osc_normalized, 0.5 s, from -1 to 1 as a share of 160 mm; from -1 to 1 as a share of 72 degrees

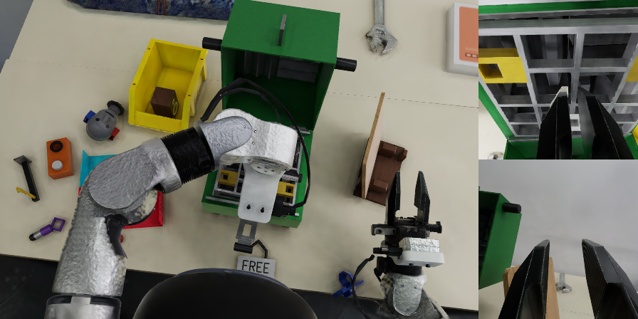R 294 -225 176, 84 9 53, 2 -99 15, 22. L 318 -12 101, 21 4 -98, 9 99 6, 4. Camera 81 -3 683, 40 4 -92, 11 -99 0

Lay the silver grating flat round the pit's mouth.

[0.000, 0.000, 0.000, 0.000, 0.000, 0.000, 0.45, -0.013, 0.006, -0.058, -0.024, -0.019, 0.006, 1.00]
